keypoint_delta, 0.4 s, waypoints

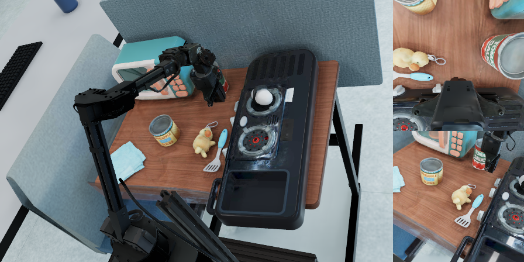R -233 676 703, -1 100 4, 28 -4 96, 0. Camera 743, -31 71 64, 92 40 0

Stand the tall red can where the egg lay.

R495494500505501499505501499
